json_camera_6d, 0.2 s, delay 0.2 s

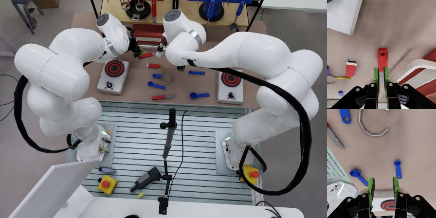R 103 -219 1166, 17 38 91, 17 -92 36, 37. L -129 -319 1279, 38 19 90, -30 -90 32, 12. Camera 1130, 1 -36 -93
{"right": {"position": [0.103, -0.219, 1.166], "rotation": [-0.970, -0.098, 0.221, 0.174, -0.918, 0.356], "gripper": 0.037}, "left": {"position": [-0.129, -0.319, 1.279], "rotation": [-0.877, 0.387, 0.285, -0.295, -0.902, 0.316], "gripper": 0.012}}

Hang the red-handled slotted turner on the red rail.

{"right": {"position": [0.103, -0.219, 1.166], "rotation": [-0.971, -0.099, 0.219, 0.174, -0.918, 0.357], "gripper": 0.037}, "left": {"position": [-0.114, -0.320, 1.300], "rotation": [-0.894, 0.362, 0.263, -0.285, -0.914, 0.289], "gripper": 0.033}}
